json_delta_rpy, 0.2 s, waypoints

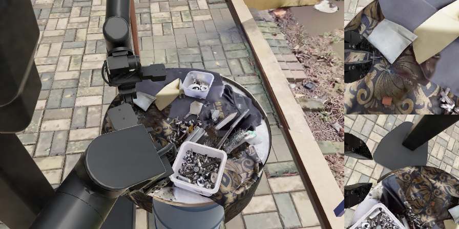R 267 -178 180, -15 31 -94, 91 42 -1, 45. L 223 195 28, -2 16 -99, 15 -98 -16, 15. Camera 327 -510 824, 4 64 -77, 100 -6 0

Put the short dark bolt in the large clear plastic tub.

{"right": {"position": {"x": -0.1, "y": 0.1, "z": 0.0}, "rotation": {"roll": 0.0, "pitch": 0.0, "yaw": 0.1}}, "left": {"position": {"x": -0.9, "y": 0.0, "z": -6.9}, "rotation": {"roll": 0.0, "pitch": 0.4, "yaw": -0.4}, "grip": 0.13}}
